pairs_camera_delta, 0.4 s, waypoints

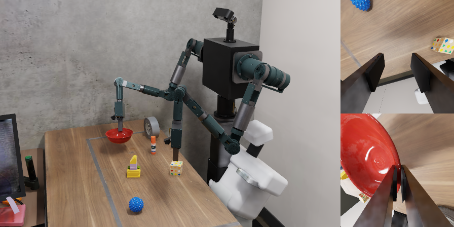R -291 91 2082, 3 100 -7, -4 7 100, 5. L 24 188 1576, -4 95 31, 5 -30 95, 41. Camera 914, 0 -94 -34

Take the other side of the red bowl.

R: position x=+0 y=-106 z=-119 rotation rx=-4.0 ry=-26.2 rz=-8.5 grip=-5 | L: position x=-51 y=-75 z=+61 rotation rx=-3.9 ry=+30.3 rz=+15.8 grip=-2
